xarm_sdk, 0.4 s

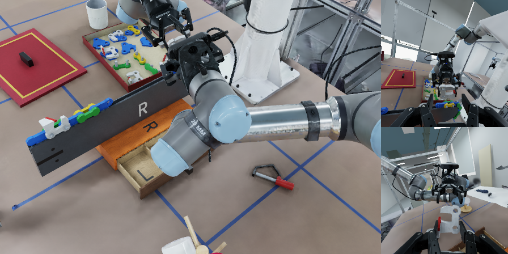R 416 38 330, 27 93 -23, 89 -34 -31, 52. L 452 93 365, -41 -88 -23, -89 33 31, 69. Camera 936 621 904, -47 -46 -75, -75 66 7
right.set_servo_cartesian([416.0, 37.8, 330.4, -127.2, -67.3, 18.8])
right.set_gripper_position(506)
left.set_servo_cartesian([451.5, 93.2, 365.2, 125.9, -67.2, -58.7])
left.set_gripper_position(674)

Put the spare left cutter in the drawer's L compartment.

right.set_servo_cartesian([416.0, 37.3, 329.7, -127.1, -67.3, 18.7])
right.set_gripper_position(116)
left.set_servo_cartesian([444.3, 78.7, 361.8, 121.5, -68.5, -53.4])
left.set_gripper_position(578)
